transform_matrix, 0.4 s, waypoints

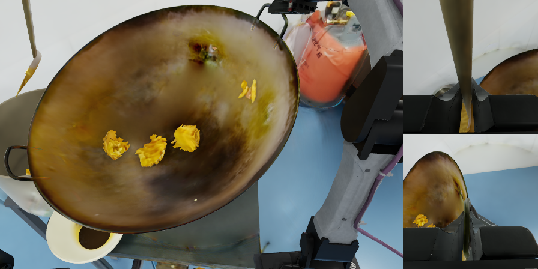R 505 -276 1097, 76 50 -41, 38 -86 -34, 8. L 448 229 1214, 99 6 -10, 3 -97 -25, 12. Camera -142 -40 1418, 63 -8 -77, -8 -100 4
right matrix: 0.520 0.382 0.764 0.505 -0.103 -0.860 0.501 -0.276 0.848 -0.339 -0.407 1.097; gripper: 0.008
left matrix: 0.112 0.032 0.993 0.448 -0.242 -0.968 0.058 0.229 0.964 -0.247 -0.101 1.214; gripper: 0.012

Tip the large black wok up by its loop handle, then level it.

right matrix: 0.543 0.396 0.741 0.503 -0.102 -0.844 0.526 -0.268 0.834 -0.361 -0.417 1.089; gripper: 0.000
left matrix: 0.107 0.053 0.993 0.447 -0.217 -0.973 0.075 0.233 0.970 -0.224 -0.093 1.219; gripper: 0.000
